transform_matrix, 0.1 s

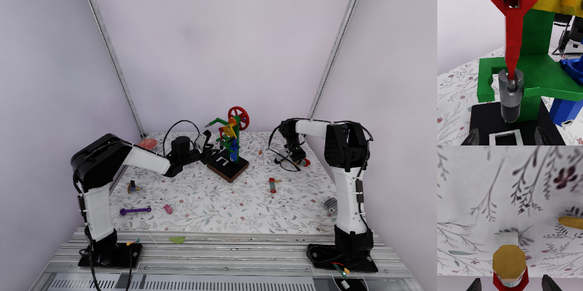R 439 -395 56, 8 -40 -91, 99 17 2, 50. L 405 40 168, 61 -77 -19, -78 -62 1, 47. Camera -176 4 666, 77 2 -64, 1 -100 -2
right matrix: -0.147 0.986 0.083 0.439 0.903 0.168 -0.396 -0.395 -0.404 0.017 -0.914 0.056; gripper: 0.050
left matrix: 0.122 -0.783 0.610 0.405 -0.142 -0.622 -0.770 0.040 0.982 0.007 -0.187 0.168; gripper: 0.047

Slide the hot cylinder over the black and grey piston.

right matrix: -0.169 0.983 0.075 0.437 0.897 0.185 -0.402 -0.400 -0.409 -0.001 -0.912 0.039; gripper: 0.051
